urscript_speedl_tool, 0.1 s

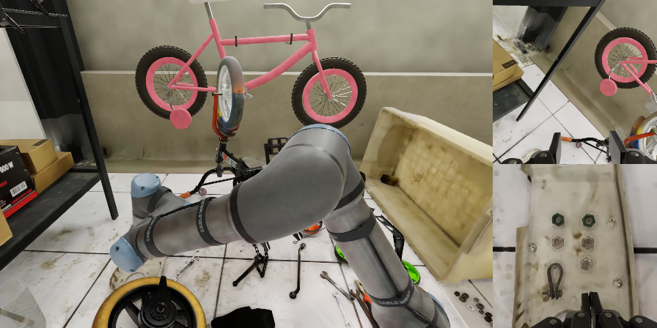R -326 648 613, -20 97 14, 98 20 -3, 6. L -384 -31 515, -18 55 82, 69 -52 50, 48. Camera 705, 0 45 89, 100 0 0

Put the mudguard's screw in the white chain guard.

speedl(in_tool([-0.002, -0.003, -0.003, 0.00, 0.00, 0.00]), a=5) # right
rq_move(254) # right
speedl(in_tool([0.000, 0.000, 0.000, 0.00, 0.00, 0.00]), a=5) # left
rq_move(115) # left
